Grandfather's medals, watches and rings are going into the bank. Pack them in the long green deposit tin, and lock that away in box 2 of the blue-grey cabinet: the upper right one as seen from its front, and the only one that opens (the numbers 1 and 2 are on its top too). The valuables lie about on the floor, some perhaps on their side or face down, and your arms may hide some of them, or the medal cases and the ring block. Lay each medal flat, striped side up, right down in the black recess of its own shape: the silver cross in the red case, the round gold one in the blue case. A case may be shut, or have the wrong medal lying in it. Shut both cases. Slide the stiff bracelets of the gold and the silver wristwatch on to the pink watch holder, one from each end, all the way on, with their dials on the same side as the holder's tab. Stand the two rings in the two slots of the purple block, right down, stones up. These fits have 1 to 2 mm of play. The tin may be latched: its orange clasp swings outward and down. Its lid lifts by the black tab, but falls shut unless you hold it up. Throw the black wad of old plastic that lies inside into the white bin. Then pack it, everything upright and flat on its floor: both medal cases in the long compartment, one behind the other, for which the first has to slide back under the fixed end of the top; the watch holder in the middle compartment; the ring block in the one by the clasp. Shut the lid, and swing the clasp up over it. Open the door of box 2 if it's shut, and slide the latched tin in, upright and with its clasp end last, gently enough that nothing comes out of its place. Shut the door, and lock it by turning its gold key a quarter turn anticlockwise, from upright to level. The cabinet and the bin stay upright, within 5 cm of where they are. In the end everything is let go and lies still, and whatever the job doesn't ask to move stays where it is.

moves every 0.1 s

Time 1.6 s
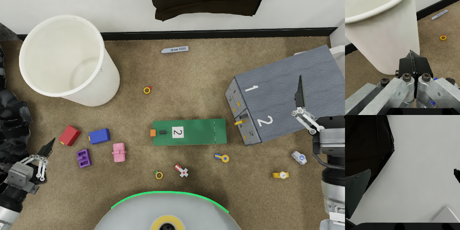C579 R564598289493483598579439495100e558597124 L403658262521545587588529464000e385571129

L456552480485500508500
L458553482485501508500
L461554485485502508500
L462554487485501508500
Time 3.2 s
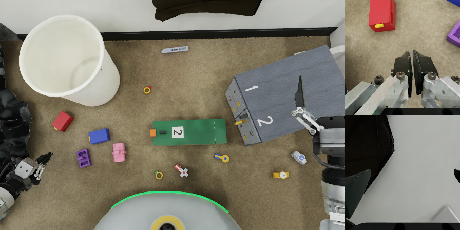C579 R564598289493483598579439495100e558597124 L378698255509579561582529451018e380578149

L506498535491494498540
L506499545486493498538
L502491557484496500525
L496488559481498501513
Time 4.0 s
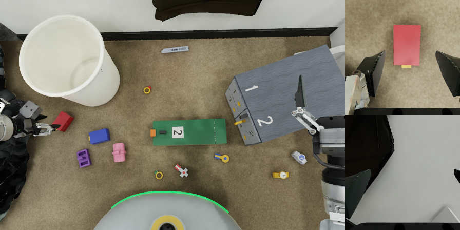C579 R564598289493483598579439495100e558597124 L379696284504597522585508447065e380582187

L496502504496501499500
L498501503
hold
hold
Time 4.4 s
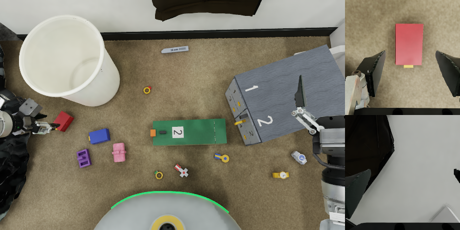C579 R564598289493483598579439495100e558597124 L378696285505598520584507447065e381582191

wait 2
L501509501
L502519502
L502529502
L501532502
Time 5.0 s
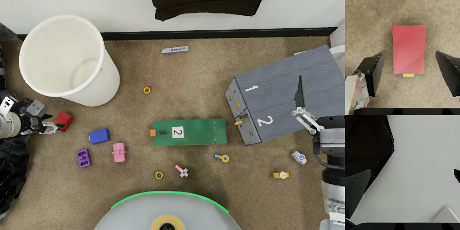C579 R564598289493483598579439495100e558597124 L379705286505598520584507446065e385585196

L500526501
L499518501
L497508501
L498503501
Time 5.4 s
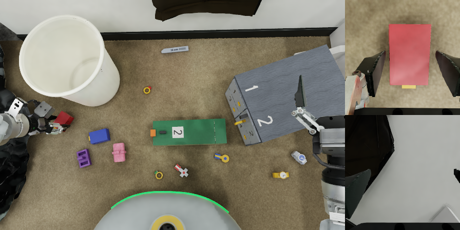C579 R564598289493483598579439495100e558597124 L379711286505598519584506447065e390587201

hold
hold
L499500500500500500469
L499499500500500500469
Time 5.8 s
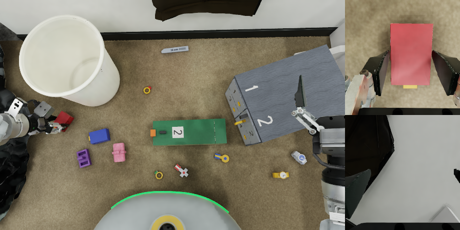C579 R564598289493483598579439495100e558597124 L379711286505598519584506447051e390587201

L500500500500500500478
L500500500500500500489
L499500500500500500489
L500500500500500500489
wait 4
L500490500
L500481500
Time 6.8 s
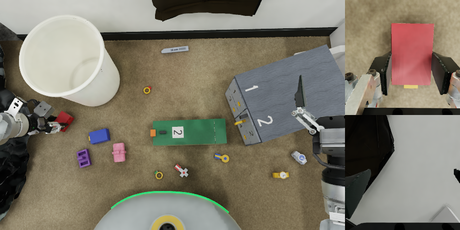C579 R564598289493483598579439495100e558597124 L379709286505598519584506447046e388586199

L504475495501504500490
L511475490501508500490
L531480480500516500490
L548485475500522499490
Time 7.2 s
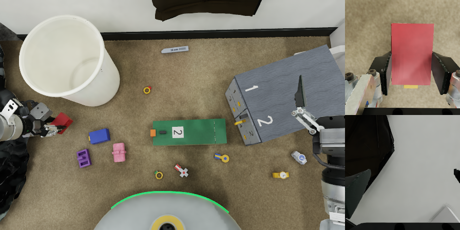C579 R564598289493483598579439495100e558597124 L386699280507598519575507434046e381583190

L562490479500520499490
L568493486500516500490
L570494499500512500490
L571495508500509499490
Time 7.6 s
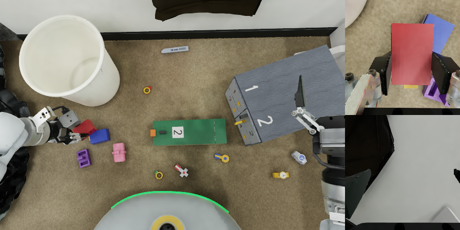C579 R564598289493483598579439495100e558597124 L412697274511598516560507420046e381584186

L569499518501508499490
L566502525501507499490
L555511526500506499490
L544519525500506499490
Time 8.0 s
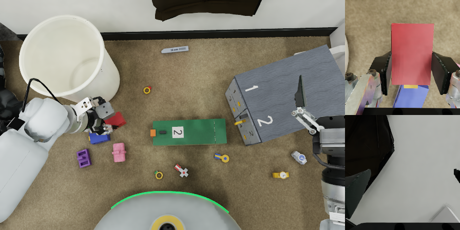C579 R564598289493483598579439495100e558597124 L435699281513598516552506415046e390590194

L522525515500504500490
L508528507
L497523501
L497516500
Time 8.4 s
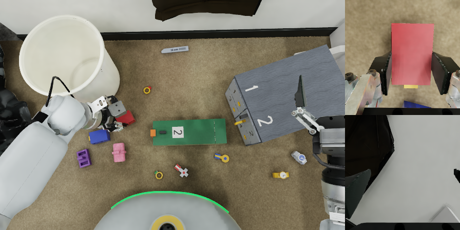C579 R564598289493483598579439495100e558597124 L441710284514598515549506413046e399594201

L499507502
L500502501
hold
hold
hold
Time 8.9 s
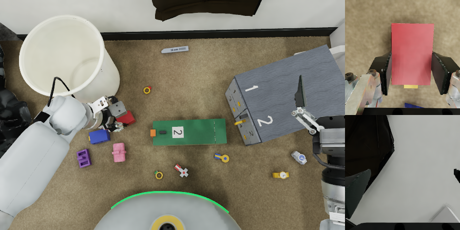C579 R564598289493483598579439495100e558597124 L441711284514598515550506413046e400594201

L500500501500500500521
L500500501500500500521
L500500501500500500516
hold
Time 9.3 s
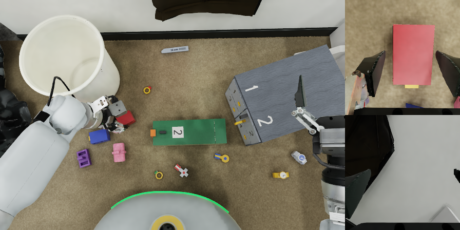C579 R564598289493483598579439495100e558597124 L441711285514598515550506413065e400594202

hold
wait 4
L499492499
L498483499
L493472495503503497500
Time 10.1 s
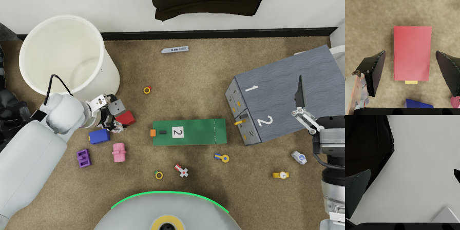C579 R564598289493483598579439495100e558597124 L441706285515598516548507413065e397593200

L491466491507505494500
L478477484509506486500
L471489480510506478500
L462500479507498482500
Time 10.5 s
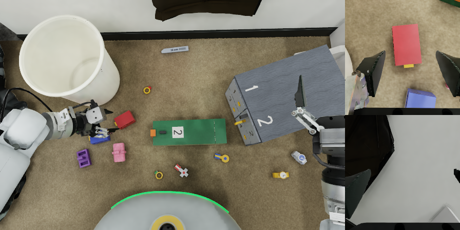C579 R564598289493483598579439495100e558597124 L436696281537589525541508409065e387588190

L466505482505491486500
L483505489504492490500
L487507492502494494500
L496502497501497496500
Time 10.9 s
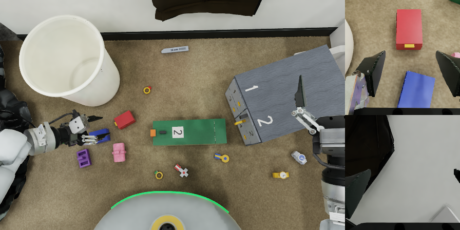C579 R564598289493483598579439495100e558597124 L426697277548581534551506414065e385588183

L498502498
hold
hold
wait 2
L503510501
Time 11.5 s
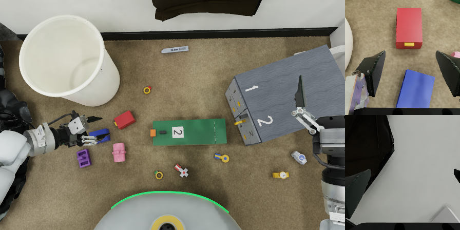C579 R564598289493483598579439495100e558597124 L426697277549580534551505414065e386589183

L506521503
L509528505
L508529507
L508518507
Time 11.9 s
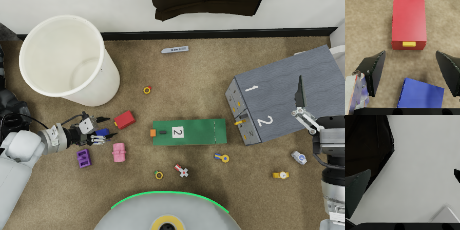C579 R564598289493483598579439495100e558597124 L430708278549580534552505414065e393593190

L508508507
L504498506
L502494503
L503490503
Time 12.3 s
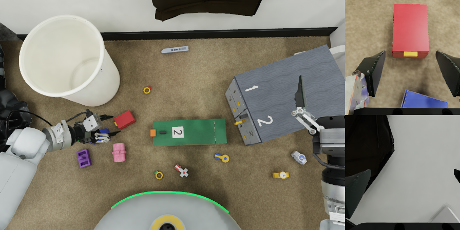C579 R564598289493483598579439495100e558597124 L433707280549580534552505414065e394594191

L503488502
L508482505
L512476508
L518475511
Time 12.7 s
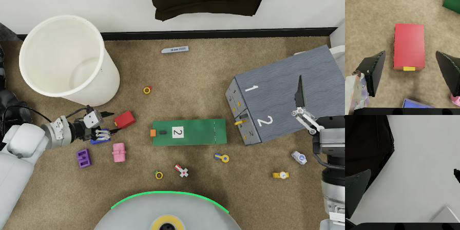C579 R564598289493483598579439495100e558597124 L436701281548581534552504415065e392593188

L521477512
L524483513
L524487515
L526493517
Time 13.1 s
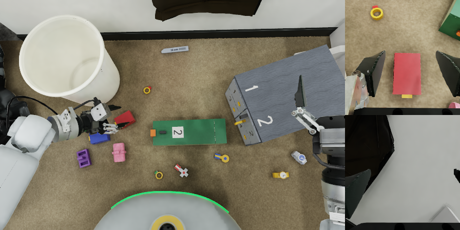C579 R564598289493483598579439495100e558597124 L446694287549581534552504415065e392593189

L528496518
L522500514
L516503510
L499501501
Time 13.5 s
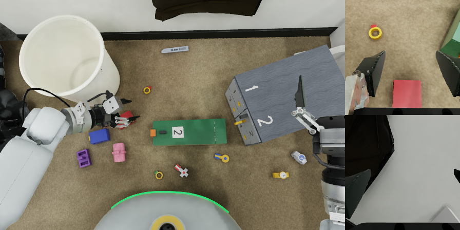C579 R564598289493483598579439495100e558597124 L454694291549580534552505415065e396595192

L488497494
L475493487
L470491483
L474492485
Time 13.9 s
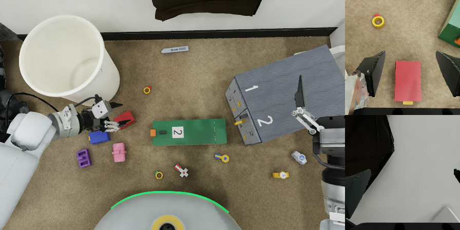C579 R564598289493483598579439495100e558597124 L446692287549580534552505415065e392593188

L481495489
L492497494
L497499497
hold
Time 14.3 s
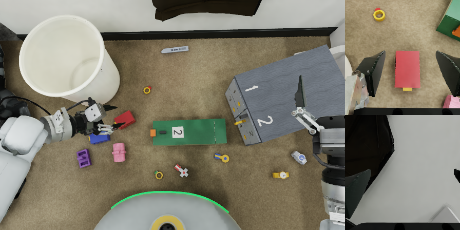C579 R564598289493483598579439495100e558597124 L442690285549580534552505414065e389591186

hold
hold
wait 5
L493504492499502500460
L486509483499503501460
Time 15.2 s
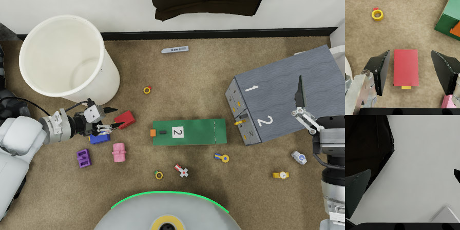C579 R564598289493483598579439495100e558597124 L442690284550580533550505414054e388591185

L470514480499501501460
L462516479499500501465
L465515485499498501477
L476512491500497500492
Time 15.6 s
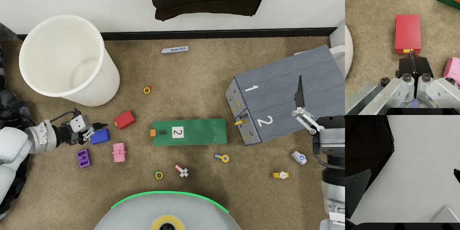C579 R564598289493483598579439495100e558597124 L428696277549581533550505414000e386589183

L491507495
L497504498
hold
L502500501
L502500501
L502500501
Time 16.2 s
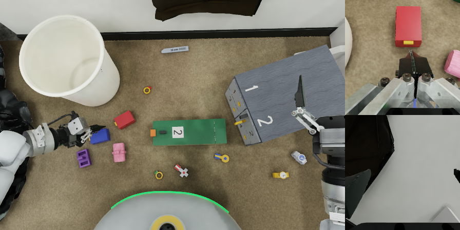C579 R564598289493483598579439495100e558597124 L426697276548581534551505414000e386589183

hold
hold
hold
L504510503
L507521506
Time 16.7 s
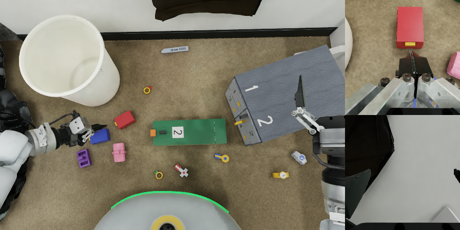C579 R564598289493483598579439495100e558597124 L427700277549580534552505414000e388590185

L510528505
L509530505
L508520505
L508509505
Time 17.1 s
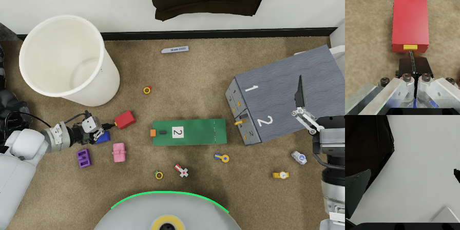C579 R564598289493483598579439495100e558597124 L431709279549580534552505415000e395594191

L505499504
L503494501
L504490501
L503489501
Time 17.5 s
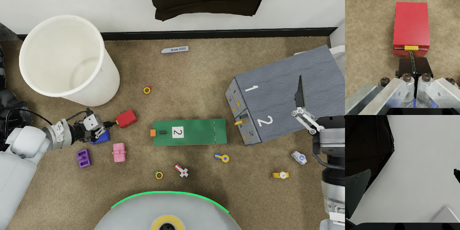C579 R564598289493483598579439495100e558597124 L433706281548581534552505415000e394594190

L509482504
L513477506
L518476509
L521478510
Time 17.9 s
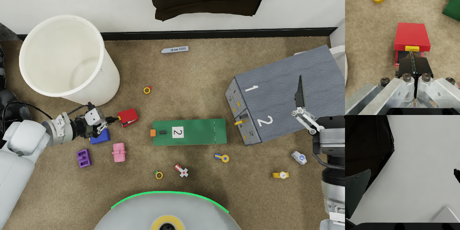C579 R564598289493483598579439495100e558597124 L439698284548581534552505415000e392593188

L524483512
L525487514
L527493515
L529497516
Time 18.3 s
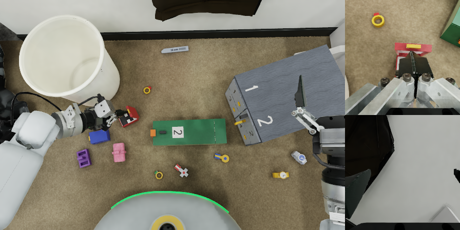C579 R564598289493483598579439495100e558597124 L449694289548581534552505415000e394594190

L523501512
L516503509
L500502499
L488498492
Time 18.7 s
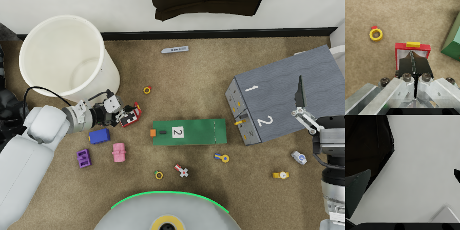C579 R564598289493483598579439495100e558597124 L454694291549580534552505414000e397595192

L475494485
L469491481
L474493484
L482495487
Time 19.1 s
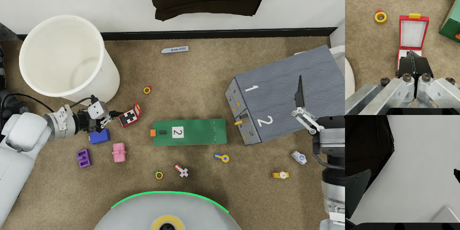C579 R564598289493483598579439495100e558597124 L443691286548581534552505415000e391592187

L493497493
L497500496
L500500498
L500500498
L500501498
L500501498
hold
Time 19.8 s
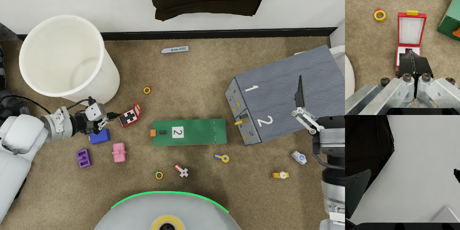C579 R564598289493483598579439495100e558597124 L442690285548581534552505414000e389592186

hold
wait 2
L508500493499505502538
L516500486499510503538
L531500476500518506530
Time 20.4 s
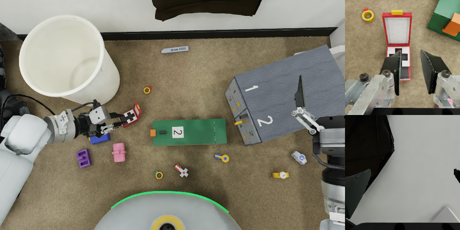C579 R564598289493483598579439495100e558597124 L445691281549582530546505411027e389591186

L541500468500525508511
L551499462500529508500
L553499461500531509500
L554499458501532509500
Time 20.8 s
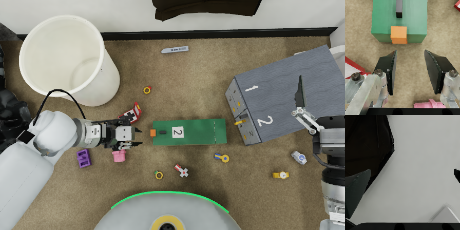C579 R564598289493483598579439495100e558597124 L462692262544590508501508400037e389590191

L557499459502532508500
L554502459501532508500
L552504460501532507500
L541507469502527506500
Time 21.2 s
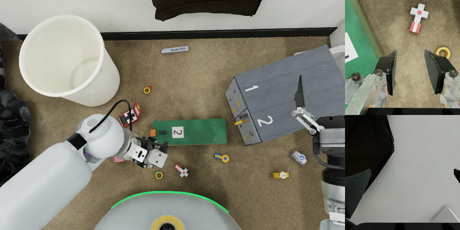C579 R564598289493483598579439495100e558597124 L479695243533594492457508410037e396593198

L532510476501523505500
L519510486501516504500
L512508493501511503500
L504505497500506502500
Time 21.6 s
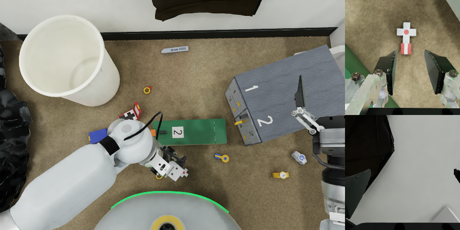C579 R564598289493483598579439495100e558597124 L486698237526596487438506421037e403595203

L503502501
L500500503
L500500502
L501500502
L501500502
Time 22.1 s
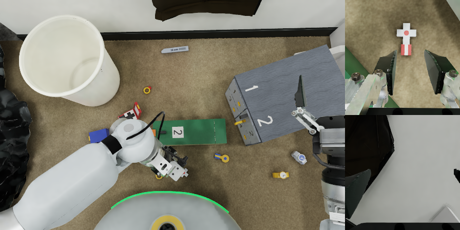C579 R564598289493483598579439495100e558597124 L486698237525596487438506422037e404595204

hold
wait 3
L501509501
L501519501
L501528499
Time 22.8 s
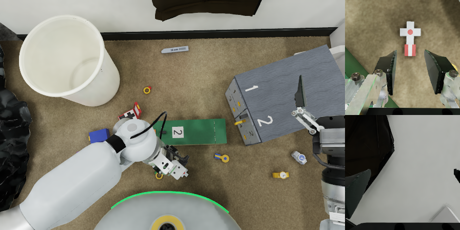C579 R564598289493483598579439495100e558597124 L487702238526596487437506422037e406596205

L500533498
L500527496
L499520494
L500511496
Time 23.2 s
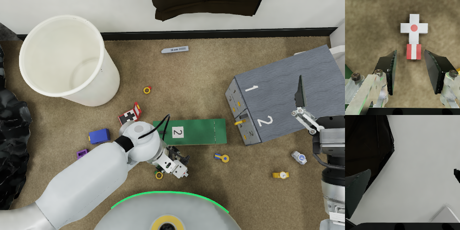C579 R564598289493483598579439495100e558597124 L487712238525596487437506422037e411598205

L500505496
L500501498
L500501498
L500501498
L500501498
hold
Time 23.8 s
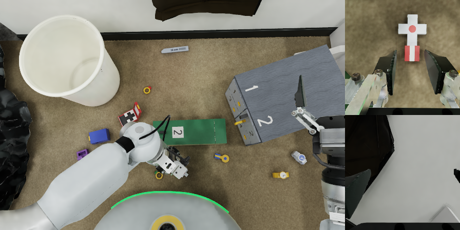C579 R564598289493483598579439495100e558597124 L487713237525596487437506422037e412599205

hold
L500500500500500500470
L500500500500500500470
L500500500500500500480
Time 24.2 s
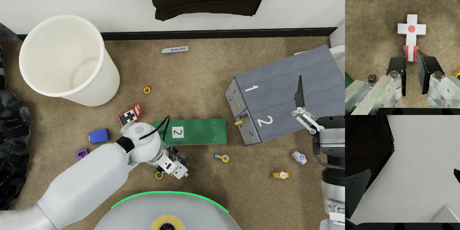C579 R564598289493483598579439495100e558597124 L487713237525596487437506422017e412599205

L500500500500500500492
L500500500500500500492
L500500500500499500492
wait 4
L500490500
L500480500
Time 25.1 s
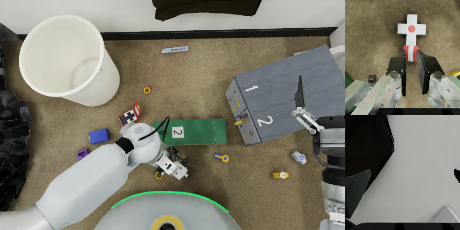C579 R564598289493483598579439495100e558597124 L487711237525596487438505422017e410598204

L491471506501496497490
L483467511500491494490
L461471521499483494490
L449474530500478494490
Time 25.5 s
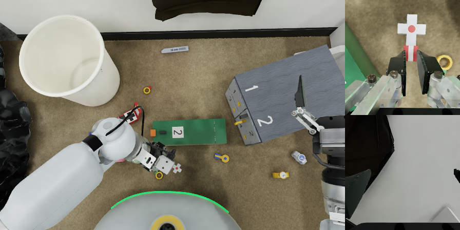C579 R564598289493483598579439495100e558597124 L478699243535593491453509412017e398594199

L439482536500474497490
L439487537499473498490
L442494539499471500490
L440500542499469502490
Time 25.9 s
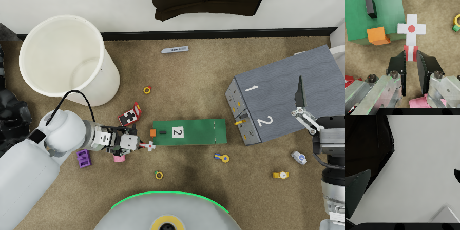C579 R564598289493483598579439495100e558597124 L459695257538593503487509401017e388589193

L445508542498469503490
L448514544498469504490
L462518539498473504490
L474519534498476504490
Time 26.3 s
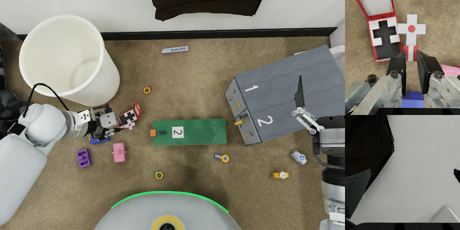C579 R564598289493483598579439495100e558597124 L441700275528595515529507405017e390591192

L488516525499483502490
L495512517499489501490
L498505509500494501490
L500499506
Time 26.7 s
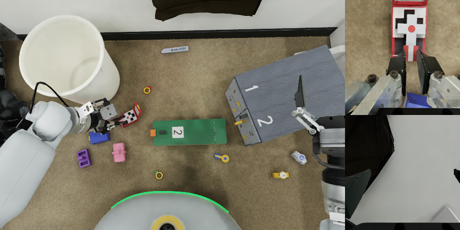C579 R564598289493483598579439495100e558597124 L438706283522596519546507412017e396594195

L501498503
L501499502
L501499502
L501499502
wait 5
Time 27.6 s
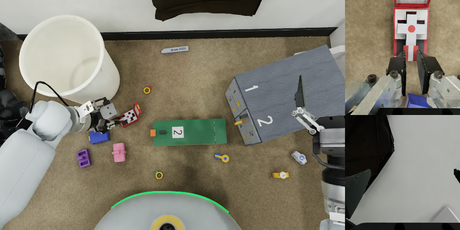C579 R564598289493483598579439495100e558597124 L438706283522596519546507412017e396594195

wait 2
L503501501
L505502502499499499490
L504502502
L501504501
